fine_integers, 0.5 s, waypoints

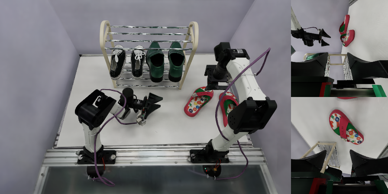R 361 -308 197, 18 -19 -96, -97 12 -21, 88. L 266 -39 125, -21 -98 -4, -10 6 -99, 70. Camera -115 41 855, 50 0 -86, -1 -100 0
36142,-30779,19697,-20354,23415,-4167,8784,26591,-3907,12548,-1131,-21157,20061,6970

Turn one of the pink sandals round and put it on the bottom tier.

35870,-33130,14288,-17021,26515,-935,8800,25760,-2959,10772,-4021,-21038,20070,7019
